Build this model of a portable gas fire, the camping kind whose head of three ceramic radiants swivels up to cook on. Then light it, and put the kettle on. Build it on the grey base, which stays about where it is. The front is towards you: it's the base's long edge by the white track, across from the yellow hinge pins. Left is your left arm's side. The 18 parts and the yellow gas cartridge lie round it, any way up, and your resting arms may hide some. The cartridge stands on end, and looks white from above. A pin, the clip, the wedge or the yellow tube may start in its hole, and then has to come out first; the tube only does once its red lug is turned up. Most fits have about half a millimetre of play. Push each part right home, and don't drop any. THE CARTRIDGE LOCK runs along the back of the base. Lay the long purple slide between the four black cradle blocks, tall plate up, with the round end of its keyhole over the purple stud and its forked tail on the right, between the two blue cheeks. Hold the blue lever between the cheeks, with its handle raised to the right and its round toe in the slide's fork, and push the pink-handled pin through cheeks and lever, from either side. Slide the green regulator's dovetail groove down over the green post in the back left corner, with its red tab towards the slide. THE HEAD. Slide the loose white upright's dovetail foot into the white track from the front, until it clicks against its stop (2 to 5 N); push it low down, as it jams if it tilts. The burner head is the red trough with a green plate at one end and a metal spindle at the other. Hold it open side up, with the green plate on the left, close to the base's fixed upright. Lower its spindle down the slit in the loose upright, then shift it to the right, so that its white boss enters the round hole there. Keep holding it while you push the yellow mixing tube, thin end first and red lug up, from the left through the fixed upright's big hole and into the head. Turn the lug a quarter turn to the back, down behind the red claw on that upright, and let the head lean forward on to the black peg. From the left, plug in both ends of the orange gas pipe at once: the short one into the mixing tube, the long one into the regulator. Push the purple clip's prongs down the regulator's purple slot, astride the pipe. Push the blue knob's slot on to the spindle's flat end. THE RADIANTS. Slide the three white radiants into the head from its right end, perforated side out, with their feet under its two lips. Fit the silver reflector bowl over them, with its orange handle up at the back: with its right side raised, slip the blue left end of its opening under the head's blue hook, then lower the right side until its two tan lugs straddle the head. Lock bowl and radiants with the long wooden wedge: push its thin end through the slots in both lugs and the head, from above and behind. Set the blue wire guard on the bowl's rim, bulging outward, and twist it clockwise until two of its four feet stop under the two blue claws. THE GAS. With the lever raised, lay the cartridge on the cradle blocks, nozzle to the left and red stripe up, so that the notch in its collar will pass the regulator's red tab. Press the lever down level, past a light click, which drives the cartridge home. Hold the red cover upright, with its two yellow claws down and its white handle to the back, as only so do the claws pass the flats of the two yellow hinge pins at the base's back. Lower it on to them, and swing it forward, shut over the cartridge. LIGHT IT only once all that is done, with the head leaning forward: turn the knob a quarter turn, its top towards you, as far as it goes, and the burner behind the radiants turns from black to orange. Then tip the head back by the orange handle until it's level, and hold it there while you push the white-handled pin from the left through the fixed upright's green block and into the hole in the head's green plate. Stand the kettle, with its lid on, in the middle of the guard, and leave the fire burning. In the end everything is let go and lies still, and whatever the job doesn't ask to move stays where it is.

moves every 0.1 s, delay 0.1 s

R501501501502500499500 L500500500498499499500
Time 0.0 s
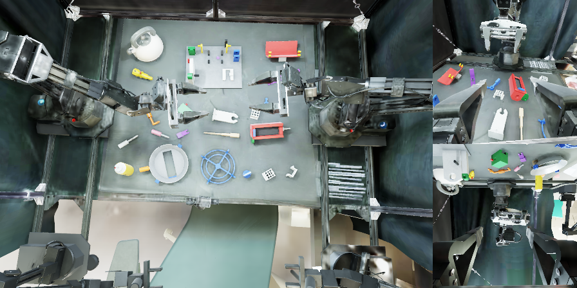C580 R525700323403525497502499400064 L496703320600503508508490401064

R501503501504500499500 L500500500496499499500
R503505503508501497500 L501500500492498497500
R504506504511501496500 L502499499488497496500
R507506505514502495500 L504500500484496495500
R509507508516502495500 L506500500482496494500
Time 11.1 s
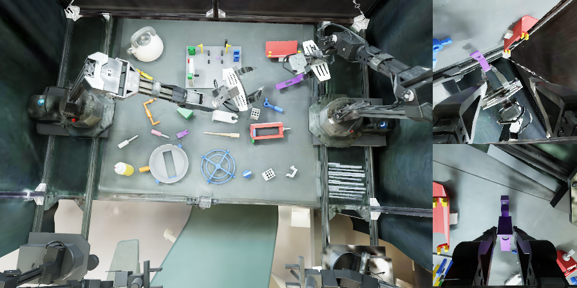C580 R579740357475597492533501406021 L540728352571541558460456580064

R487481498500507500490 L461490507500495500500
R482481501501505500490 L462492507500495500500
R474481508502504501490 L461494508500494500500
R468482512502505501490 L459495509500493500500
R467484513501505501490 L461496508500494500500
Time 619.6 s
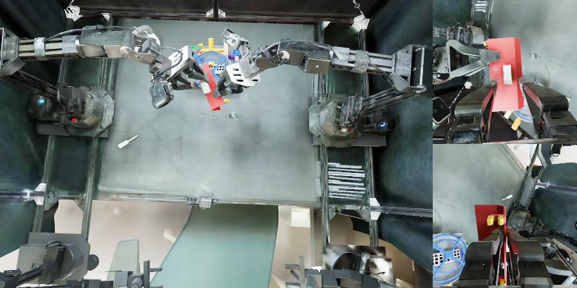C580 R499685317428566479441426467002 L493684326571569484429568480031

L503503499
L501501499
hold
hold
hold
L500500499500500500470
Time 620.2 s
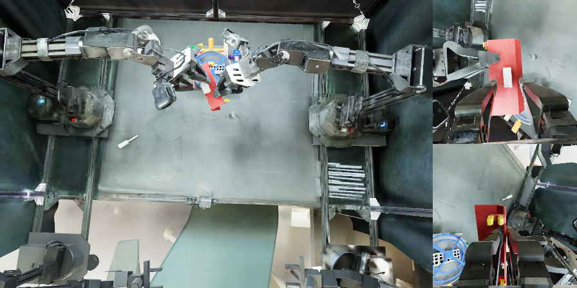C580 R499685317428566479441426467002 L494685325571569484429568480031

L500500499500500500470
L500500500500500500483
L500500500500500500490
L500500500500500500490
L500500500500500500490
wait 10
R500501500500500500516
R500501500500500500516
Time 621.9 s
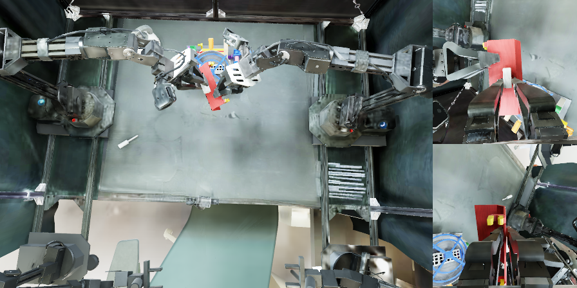C580 R499685317428566479441426467002 L494685325570569484429568480011

R499500500500500500511
hold
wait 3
R502499501
R504497501
R509492503
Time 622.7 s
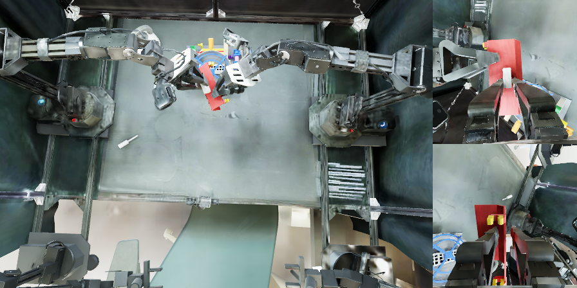C580 R499685317428567479441426467017 L494685325570569484429568480011

R513487505
R516485507
R516484508
R513487507
R509490506
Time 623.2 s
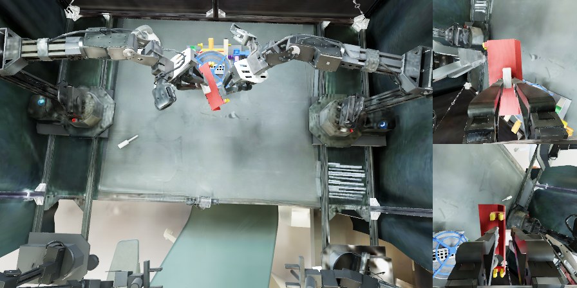C580 R505680318429567478441426467017 L494685325570569484429568480011

R504494505
R502496504
R501496504
R500497505
R500497505
R500497504
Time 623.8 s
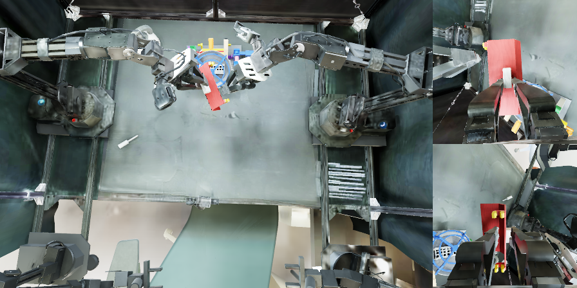C580 R506679318429567478441426467017 L494685325570569484429568480011

R500497503
R500496502
R500498501
hold
hold
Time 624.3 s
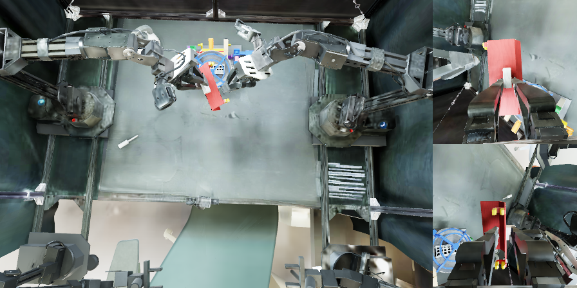C580 R506679319428567479441426467017 L494685325570569484429568480011

hold
R500498501501498500500 L495498500498499500490
R501497501502497501500 L490496499497498500490
R502495505504494501500 L479491498493496501490
R504494507505491502500 L470486498490494501490
R504494514506487502500 L464483500487491501490
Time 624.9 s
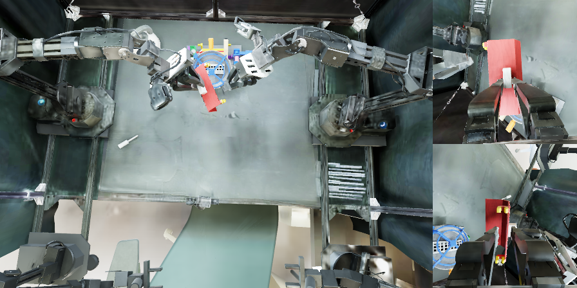C580 R507677320429566478443427463017 L491685324570569483429566476011

R504496518507485502500 L462483502485490502490
R503501523507485502500 L465487505484489503490
R503505525507485502500 L469490506484489503490
R502509528507484502500 L476493508484489503490
R502511529507484502500 L481495509484490502490
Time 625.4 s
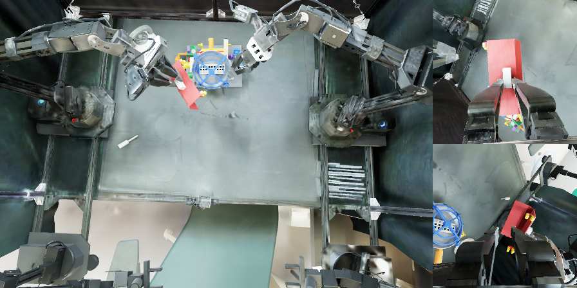C580 R510675329431566470460432439017 L475678325570568477432554450011

R501513529507484502500 L486499511484490503490
R500514527506484502500 L490500511484489503490
R500513523506484502500 L495502512484489503490
R500512520506484502500 L498503513483490502490
R500510515506486502500 L502505515483490503490
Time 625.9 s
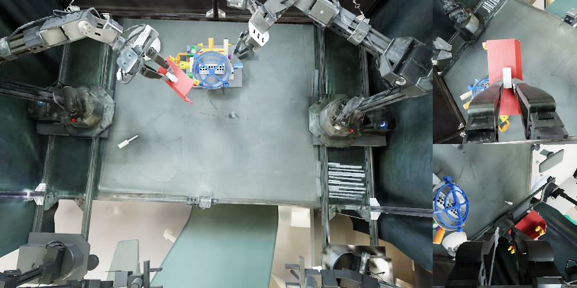C580 R511679341437568463481440422017 L471678329571565473440537429011

R499508510505488501500 L505507516483489503490
R499506505503491501500 L508509516483489503490
R499505502502493500500 L511510516483490503490
R499505501500497500500 L513510518483490503490
R499505500 L514510518483489503490
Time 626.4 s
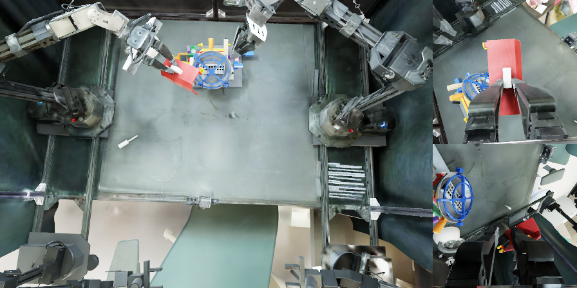C580 R511681345441570459495447415017 L474681336573561469451515414011

R499504500 L515509518484489503490
R500504500 L517508518484489502490
R500504499 L518507517484490501490
R500504499 L518505518484489501490
R500503499 L518503517484489501490
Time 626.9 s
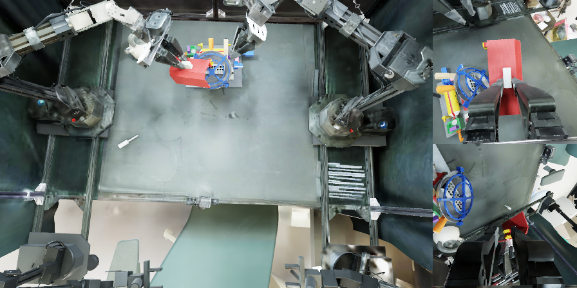C580 R511681345441570459496447415017 L480687342574558466465489407011

R500503499 L517501516486490500490
R500503499 L512498512491493499490
R501502499 L510497511491494499490
L510497509491494500490
L510497510491493500490
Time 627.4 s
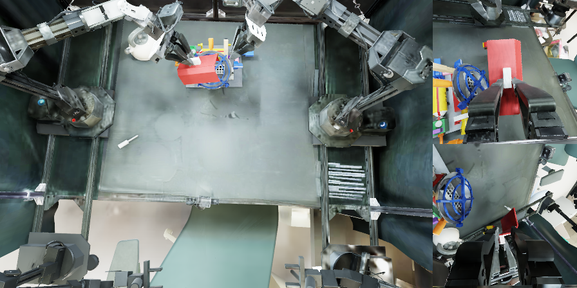C580 R511681345441570458496446416017 L485690346576554465477472407011

L507494508495496499490
L507494508494495499490
L507495508492494499490
L507495508491493499490
L506496508491493499490
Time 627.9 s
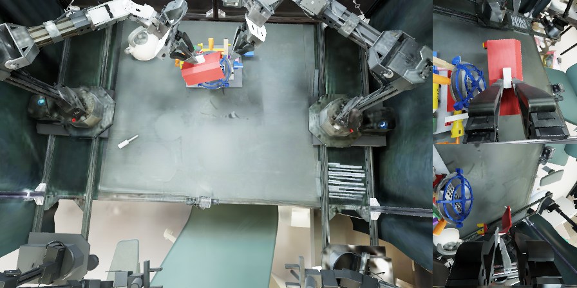C580 R511682345442570458495446416017 L488692347578552464486459410011

L506496507490493500490
L504497506491494500490
L502496504494496500490
L501496504497497499490
L500496503
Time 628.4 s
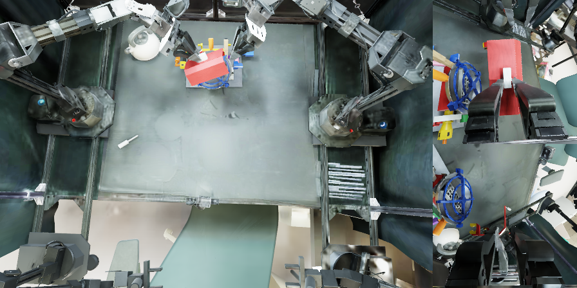C580 R511682345442570458495446416017 L490691349580548465495447415011

L500497503
L499498502
L499498502
L499499502
hold
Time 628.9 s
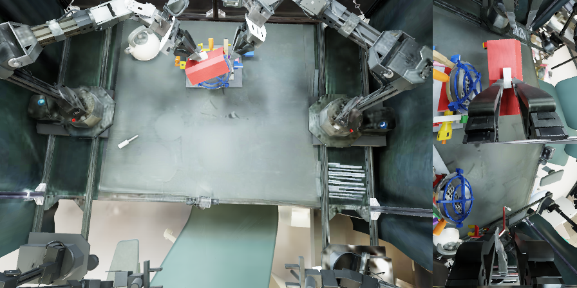C580 R511682345442570458496446416017 L490691350581548466496446416011

hold
hold
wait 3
R499501499
R497502498
R495506496
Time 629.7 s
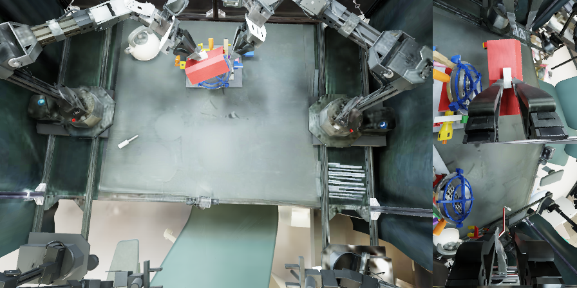C580 R511682345441570458495446416017 L490691350581547466496446416011

R492510494
R491512492
R491513491
R491512493
R492511494
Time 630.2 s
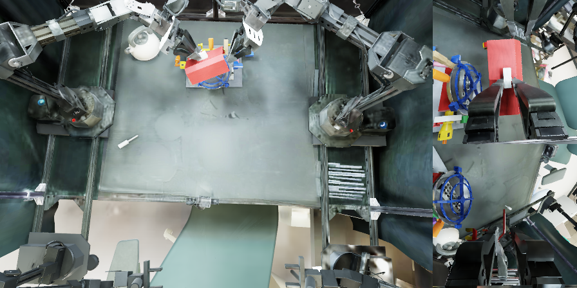C580 R509684344440569460495447416017 L490691350581547466496446416011

R492512494
R493512493
R493511493
R494509495
R495508496
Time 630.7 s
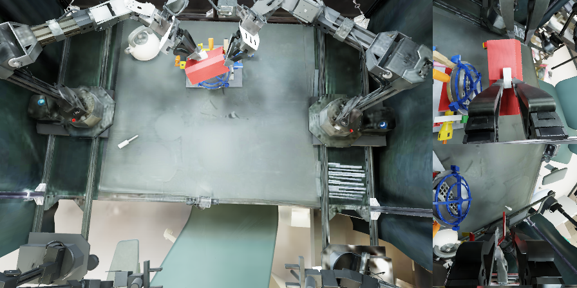C580 R507686343440569460495447416017 L490691350581547466496446416011

R496507496
R497507497
R497506496
R497506497
R497506497
R498505497
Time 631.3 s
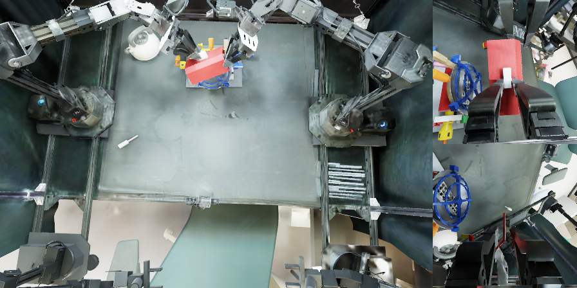C580 R506687342441569459495446416017 L490691350581547466496446416011

R499503498
hold
hold
hold
hold
R500500500500499500483
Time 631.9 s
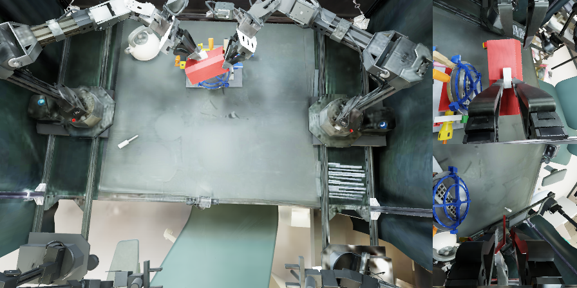C580 R505688342441570459495446416017 L490691350581547466496446416011

R500500500500499500483
R500499500500499500494
hold
hold
hold
hold
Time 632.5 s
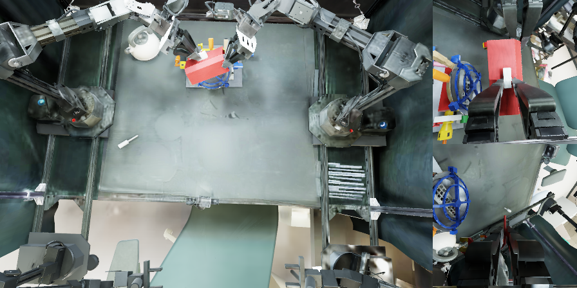C580 R505689341442569458496446416003 L490691350581547466496446416011

hold
hold
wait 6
L500500500500500500516
L500500500500500500516
L500500500500500500513
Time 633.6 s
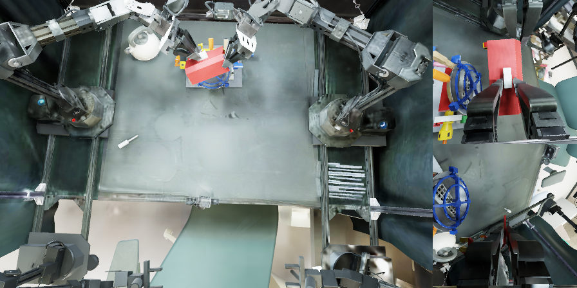C580 R506689342442570458496446416003 L490691350581547466496446416019

hold
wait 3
L498499501
L496498501
L490494503
L487493504
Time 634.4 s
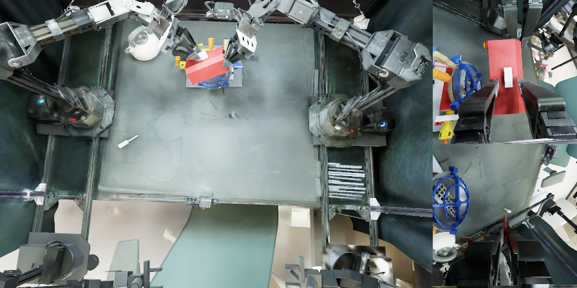C580 R506689342442570458497446416003 L489690350582547466496446416026

L488495503
L490496502
L491497501
L491497501
L492498502
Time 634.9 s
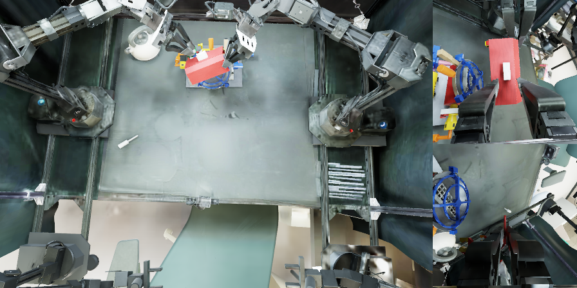C580 R505689342442570458496446416003 L485687352582547466496446416026

L493499501
L494499501
L494499500
L495500500
L497501499
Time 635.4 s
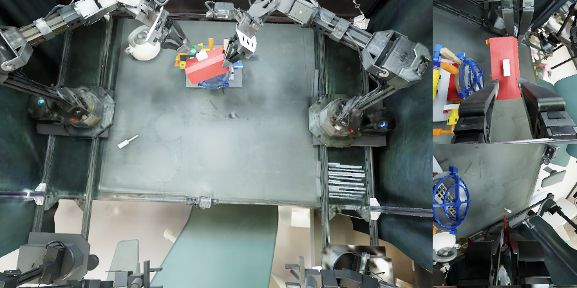C580 R505689342442570458496446416003 L482686353582547466496446416026

L499502499
L499502499
L499502499
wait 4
R503496499 L499503502500500502500
R506493499 L499505505499499503500
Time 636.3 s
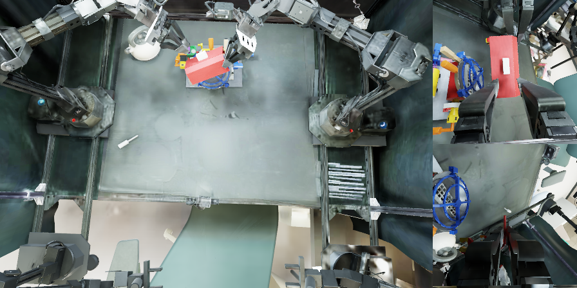C580 R505689342442570458496446416003 L482686353581547466496446416026

R515483499498501501498 L497514515498497505500
R522475501496502501498 L495520524497495506500
R525475506493504502498 L493526530497495506500
R525478511492504502498 L492528532497495506500
R522483511492504501498 L494526528498496505500
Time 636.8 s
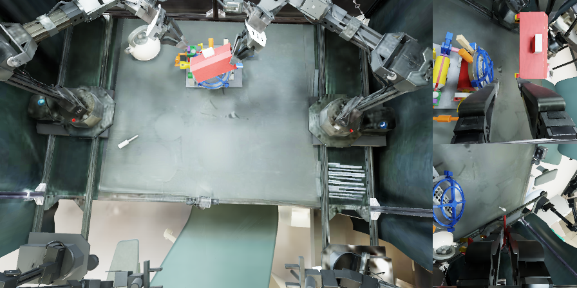C580 R511681341440566455497441419003 L479693361579552469505443418026

R519487513490504501498 L493527527498497504500
R517488514488505502498 L493527528498498504500
R516490516488505502498 L493526528498498504500
R515492518488505502498 L494525529498497504500
R514494520488505502498 L494524530499498503500
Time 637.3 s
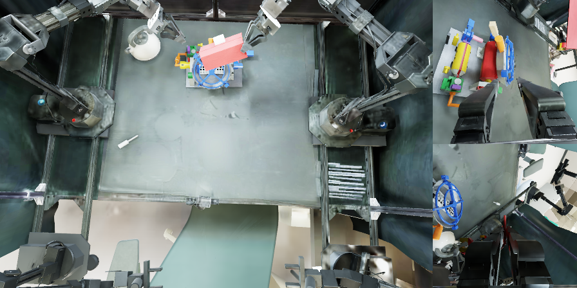C580 R518674346436558450494431428003 L476704372577556470513440421026

R512497521488504501498 L495522529500498503500
R511501524487504501498 L494522530500498503500
R509503527487505501498 L495523530499497504500
R508502526488505502498 L495522530499497504500
R508504531486505502498 L494521529499497504500
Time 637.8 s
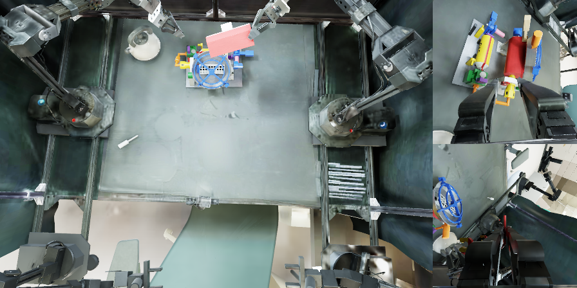C580 R522672354431546445493420441003 L473716384575560472521439424026

R507506535484505503498 L495521529498496505500
R506509540483506503498 L496515523499496505500
R505512541483507504498 L498509517499497504500
R502517540483507504498 L501502509
R500521539483506504498 L502499506
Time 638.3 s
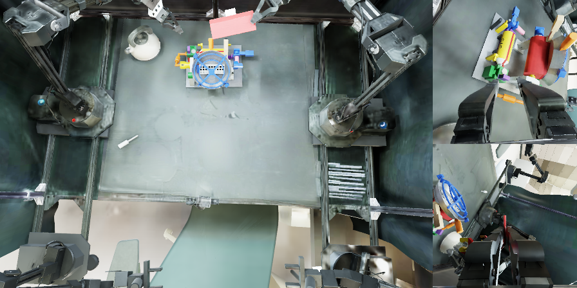C580 R525674367424531442493408461003 L470725394571565474531438428026

R497525535484506504498 L502497504
R496528532484506504498 L502497504
R498520522490504504498 L502497504
R497523519491504503498 L502497504
R495528518489505504498 L502497502
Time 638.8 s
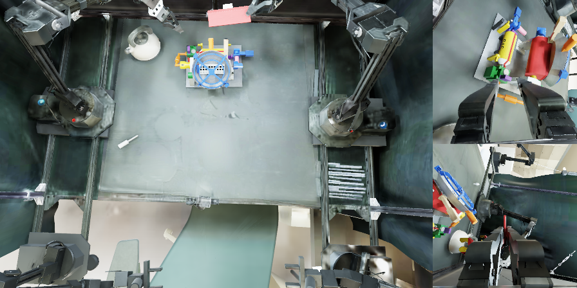C580 R523685381418512444496401485003 L470725395571566474531438428026

R495527516490505503498 L501498501
R495532512491504502498
R493536510493503502498
R493536508493502501498
R491537503495502501498
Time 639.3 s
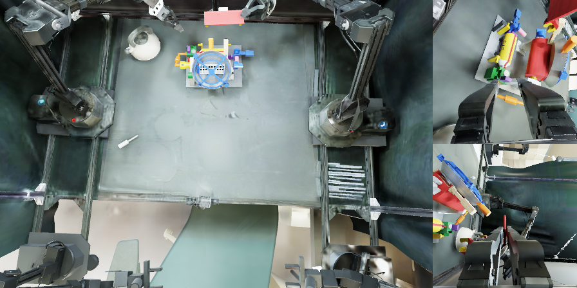C580 R519698388415503448499400497003 L470725395571566475531438428026

R489538499
R489536496
R491533495
R493527495
R495523495
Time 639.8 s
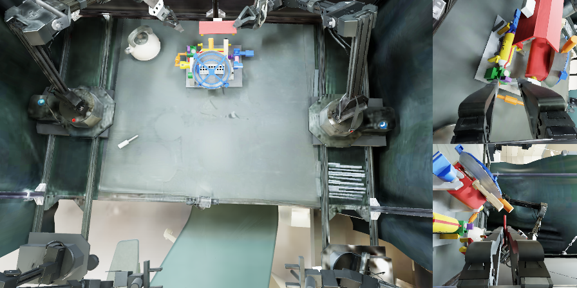C580 R514712388414500449500400500003 L470725395571566475531438428026

R496519496
R498512497
R499509497
R500508497
R500509497
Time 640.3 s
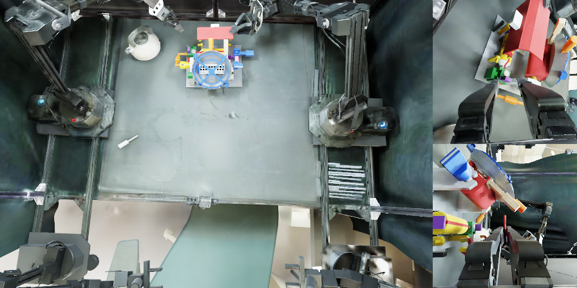C580 R512719388414500449499400500003 L470725395571566475531438428026

R500509497
R500508497
R500507497
R501507498
R501504498
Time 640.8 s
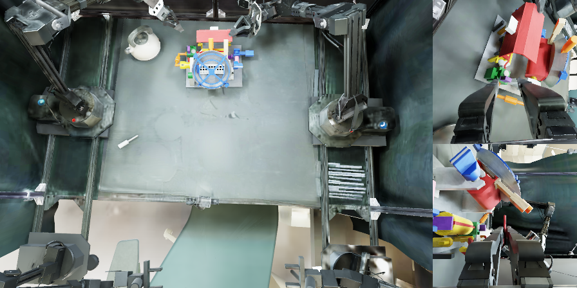C580 R512722387414500449499400501003 L470725395571566475531438428026

R501502498
R501500498
R501500498
R501500498
R501500498
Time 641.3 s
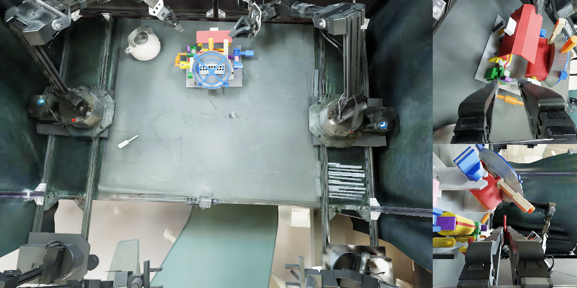C580 R511723387414500449500400500002 L470725395571566475531438428026

R501500498
hold
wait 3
R501501500
R501503500499500500499
R500504499
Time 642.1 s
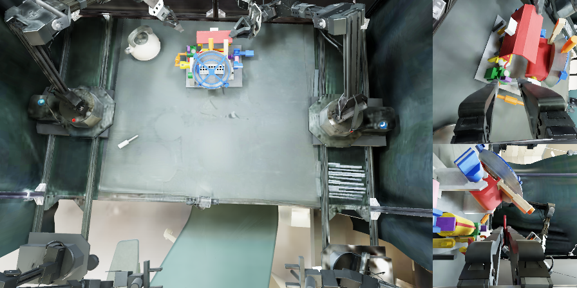C580 R512723387414500449500400500002 L470725395571566475531438428026

R500505500498500500499
R500506500
R500505500
R500504501
R500504500499501500499
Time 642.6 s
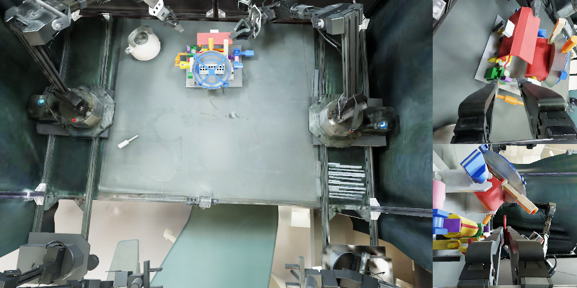C580 R512726387414499449500400502002 L470725395571566475531438428026

R500503500
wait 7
R500500501
R500500501
R499499501
hold
hold
hold
hold
hold
R499500501
hold
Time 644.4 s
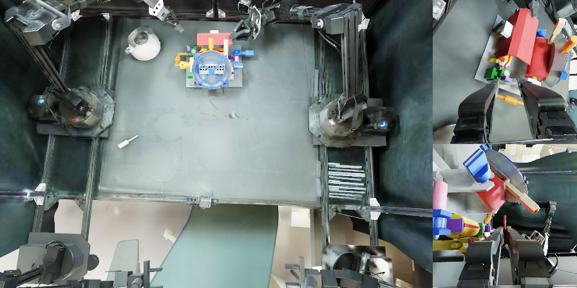C580 R512726387414498449500400503002 L470725395571566475531438428026

R500501500
R499502500
R499502500
R499503500
R499504500502500500499
R500505501
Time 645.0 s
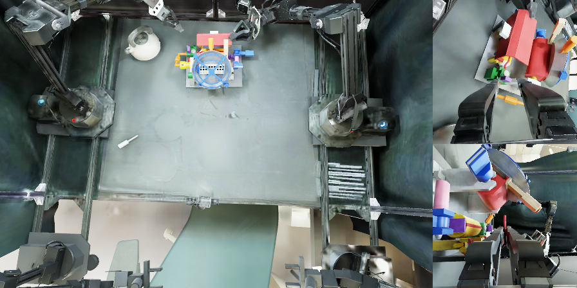C580 R511728387414499449500400503002 L470725395571566475531438428026

R500506500
R500507500
R500506500
R500505500
R500503500
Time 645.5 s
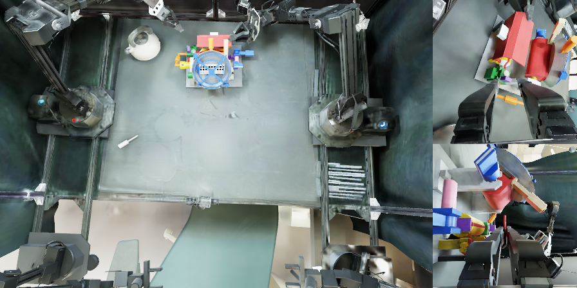C580 R511730387414499449500400502002 L470725395571566475531438428026

R500500500
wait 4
R500501499
R500502498504500500499
R500503496506500500499
R500503495510500500499
R500504493513500500499
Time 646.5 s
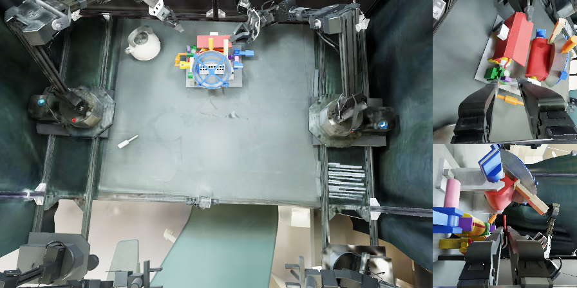C580 R511730386414501449501400498002 L470725395571566475531438428026

R500505492515501500499
R500505493516501500499
R500506493517501499499
R500506493516501499499
R500506493516501500499
